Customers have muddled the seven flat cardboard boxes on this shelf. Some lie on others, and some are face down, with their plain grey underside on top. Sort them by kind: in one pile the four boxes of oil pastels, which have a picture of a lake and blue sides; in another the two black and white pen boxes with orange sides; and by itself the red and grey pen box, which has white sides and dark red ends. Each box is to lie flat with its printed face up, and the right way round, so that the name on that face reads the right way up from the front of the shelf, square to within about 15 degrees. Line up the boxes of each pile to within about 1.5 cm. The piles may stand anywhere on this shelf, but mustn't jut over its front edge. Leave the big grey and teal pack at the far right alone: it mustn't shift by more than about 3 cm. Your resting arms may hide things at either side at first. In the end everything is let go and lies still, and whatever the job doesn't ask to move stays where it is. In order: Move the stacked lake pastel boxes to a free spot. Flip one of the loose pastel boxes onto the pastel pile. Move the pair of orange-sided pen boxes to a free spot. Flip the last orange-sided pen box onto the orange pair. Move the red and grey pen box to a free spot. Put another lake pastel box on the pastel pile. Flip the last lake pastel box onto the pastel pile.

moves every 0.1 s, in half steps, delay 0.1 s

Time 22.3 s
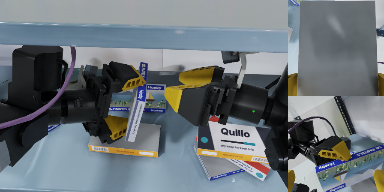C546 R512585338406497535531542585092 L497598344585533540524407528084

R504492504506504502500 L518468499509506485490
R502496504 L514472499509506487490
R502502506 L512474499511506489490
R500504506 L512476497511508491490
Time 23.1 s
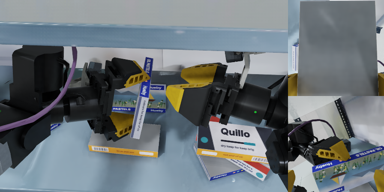C546 R513583338407494537532539586092 L500595343588528539519405525084

L500492502
hold
hold
hold
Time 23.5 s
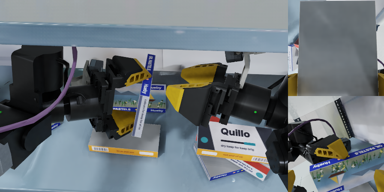C546 R513583338407494537532539586092 L500594343589525539517404523084

hold
R496506504488498505500 L500500498504496500490
R493508509479494510500 L500496496510492499490
R489510513469490516500 L501492492518484497490
R485506513464488521500 L499480490528478494490
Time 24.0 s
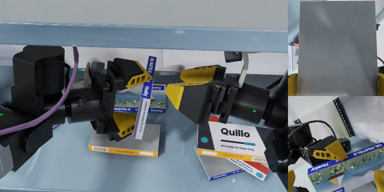C546 R513584339407495537531546583092 L501595342589525539517404522084

R483502509462486521500 L495468492535470489490
R478496504462482523500 L494462498539464489490
R478494500462480523500 L492460503539460489490
R478496500462480523500 L488458507541456489490
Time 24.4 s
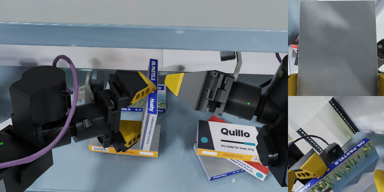C546 R511587342407493536523566572092 L503594337586516547513401510084

R476498498462478521500 L483458511539456489490
R476496498462478521500 L481458514539454489490
R476498498462478521500 L479458516537456491490
R478496498463478519500 L477458514534460493490
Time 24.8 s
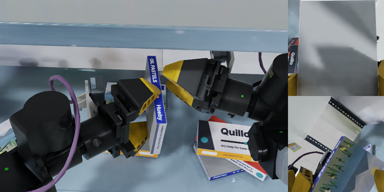C546 R509588344406490532510582556092 L505593334580505560509400498084

R481494493473480514500 L473462516528466494490
R481494491475480512500 L473464514526468494490
R479492492477480512500 L477468510524470496490
R481494491483484509500 L481474508520476496490
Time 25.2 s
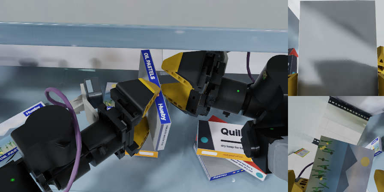C546 R507589345405488529500592540092 L504590334573498568507401489084

R483494493485484509500 L481474508520476496490
R485490491487486507500 L481476508518476497490
R485492493487486507500 L484478505518478499490
R485492491488486505500 L484480505516480499490
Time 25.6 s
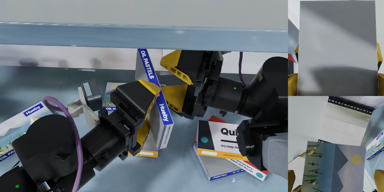C546 R506589345405486527494595530092 L504589333569492572506402483084

R485492491496488504500 L483484509512482501490
R487490491500490502500 L485490509508484501490
R489490489504490500500 L487494509506488504490
R489490489506492500500 L488494507506490504490
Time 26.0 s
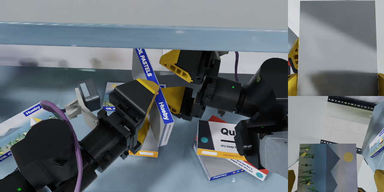C546 R505589346404485525491597524092 L504587333566489575506402480084

R489490491506492500500 L490496507506490504490
R491490493506494500500 L490496507504492502490
R496492496 L494498504
R498490500
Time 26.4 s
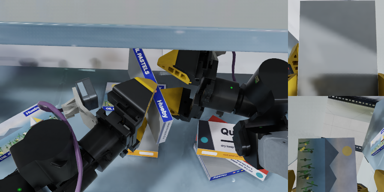C546 R504589344404485522491597524092 L502587334563488577508403478084

R498490500
R500492502
hold
hold
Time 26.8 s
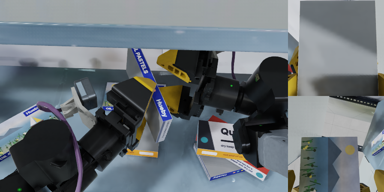C546 R504588344404485521491596526092 L502587334562487577508403477084

hold
R496498498
R491496493502498500500
R489494491502496500500
R489492489502496500500
R493492492
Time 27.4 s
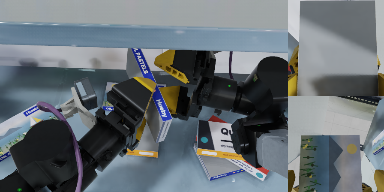C546 R503588343403485520490596526092 L502587334562487577508403477084

R496496494
R498496496
R500498496
R500498496
R500498496
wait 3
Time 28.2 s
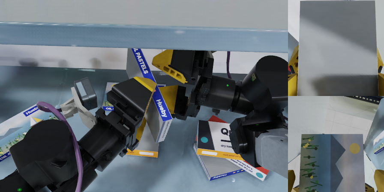C546 R502587343403485518490596527092 L502587334562487577508403477084

hold
hold
hold
hold
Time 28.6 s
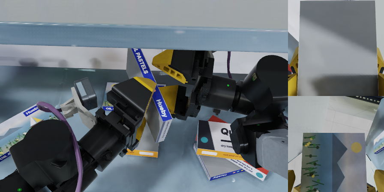C546 R502587342403485518490596527092 L502587334562487577508403477084

hold
R500500500
R498500500498498500500
R492500495498496500500
R487500491498494500500
R485500489500494500500
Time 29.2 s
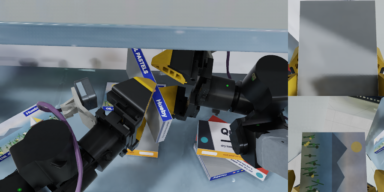C546 R501587342403485518490596527092 L502587334562487577508403477084

R485500489500494500500
R487500489498494500500
R487500491498494500500
R491500493
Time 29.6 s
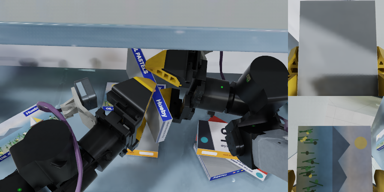C546 R499587340402485514489596526092 L502587334562487577508403477084

R494500496
hold
hold
hold
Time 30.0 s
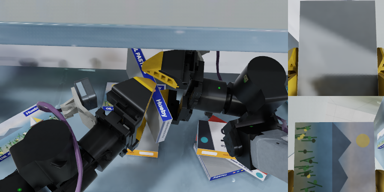C546 R498587339402485512489596526092 L502587334562487577508403478084

hold
R500500502500500502460
R500498502500500502460
R500498502500500502460
R500498502500500502460
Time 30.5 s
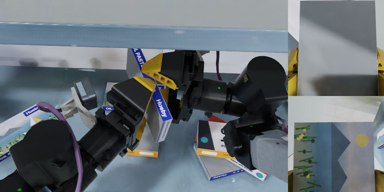C546 R498587339402485513489596526084 L502587334562487577508403477084

R500498502500500502460
L500500500500500500514
L500500500500500500509
L500500500500500500509
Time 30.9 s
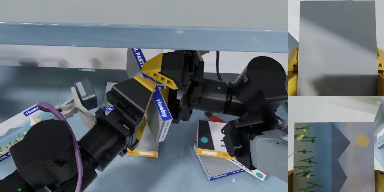C546 R498587339402485512488596525084 L502587334562487577508403477088

hold
R500506504
R500506504
R500504502 L490500495502500498500
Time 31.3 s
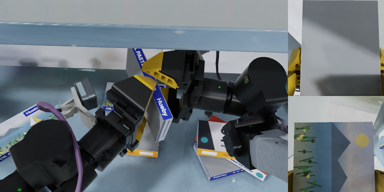C546 R498586339402484512487596525084 L502587334562487577508403477092

L479500492502498496500
L467500487504498494500
L461496485505496492500
R512504505 L465498487504498494500
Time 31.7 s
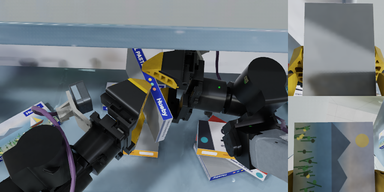C546 R498586339402484512487596525084 L500587332562485577506403476092

R523504510 L469502492
R535508515 L466504501
R544512519502498498490 L462510503494500502500
R516520523512494493490 L459516509490502503500
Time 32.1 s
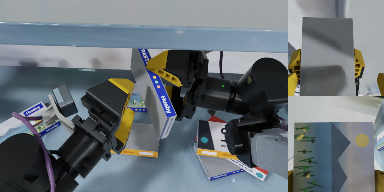C546 R501587341402483514487596526084 L494584331559479578501404473092

R484526527521492490490 L459520513488506503500
R452522530531488488490 L463522517484510503500
R432520531539488487490 L469522518482514501500
R432520527535490487490 L481520512482516501500
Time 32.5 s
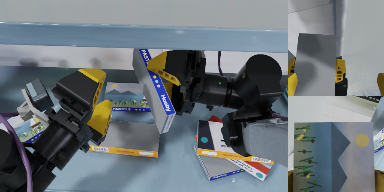C546 R499592347402486511490594534084 L484582335555478580499403474092

R433528535537492483490 L475508514484518497500
R435534543539494481490 L467494519485518493500
R451528538531498484490 L473488512487516493500
R457536535531496480490 L477482514487520491500
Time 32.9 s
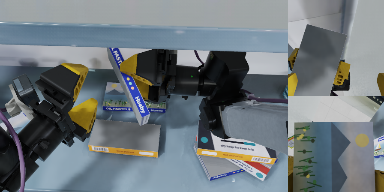C546 R488595352400491503493586551084 L476585340554483582497402481092

R461542535532494475490 L473474518487522487500
R461542541538492471490 L454468530487518485500
R465550537540490467490 L452460532491518485500
R476556530537488463490 L462452523495520484500
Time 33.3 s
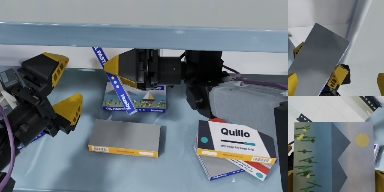C546 R482598360400500501501574567084 L467587347555489583491401493092

R484560523535488461490 L464446521499520486500
R493562517533486459490 L467446517501518488500
R499564510529484460490 L469448516501516490500
R504562506527482458490 L477454510503514492500
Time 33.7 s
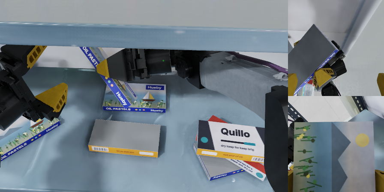C546 R479603369402518501511555583084 L459585354558490581482402501092

R510558501527482458490 L479458510504512494500
R514554499525482456490 L488460501506510498500
R518550497523480456490 L496462498508506501500
R520548496521480456490 L502466494508504503500
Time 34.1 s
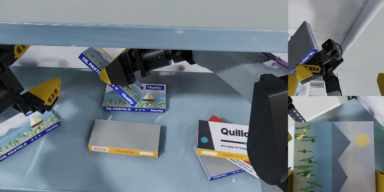C546 R481609375408539503518535592084 L455584356561490579478403505092

R522550496519480456490 L500470496508502503500
R526550494517480455490 L498470496508502501500
R526548494517480455490 L498470496508500501500
R528546496515480455490 L498476498506500502500
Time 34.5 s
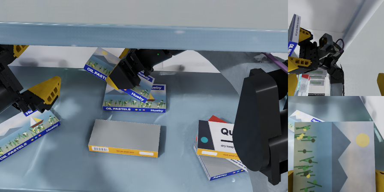C546 R485614380419558506518515597084 L455582356562489577478403504092

R530544496512480453490 L498488500
R530544496509480455490 L498496500
R529546492507480457490
R527544486501482464490
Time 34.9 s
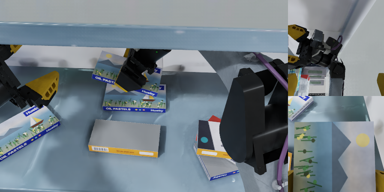C546 R490618385434574510513498599084 L455580355562488577479402502092

R523540484498484470490
R515536483494488478490
R509536481493490485490
R504540478485492491490
